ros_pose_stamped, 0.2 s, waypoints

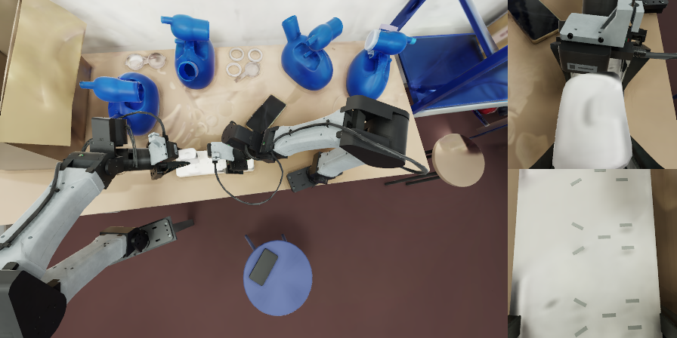R 157 -23 20, 15 57 -81, 97 -25 0, 72. L 177 86 128, -11 -83 -55, -99 11 3, 33. Camera -12 -6 728, 14 -15 -98, -35 -93 9
right_pose: {position: {x: 0.1566, y: -0.0226, z: 0.0196}, orientation: {x: -0.753, y: -0.582, z: -0.244, w: 0.187}}
right_gripper: {position: 0.0723}
left_pose: {position: {x: 0.1773, y: 0.0864, z: 0.1281}, orientation: {x: 0.592, y: -0.651, z: 0.307, w: 0.362}}
left_gripper: {position: 0.0325}

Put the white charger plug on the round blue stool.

right_pose: {position: {x: 0.1581, y: -0.0179, z: 0.0420}, orientation: {x: -0.748, y: -0.581, z: -0.254, w: 0.198}}
right_gripper: {position: 0.0324}
left_pose: {position: {x: 0.1106, y: 0.1056, z: 0.1130}, orientation: {x: 0.687, y: -0.617, z: 0.188, w: 0.334}}
left_gripper: {position: 0.0000}
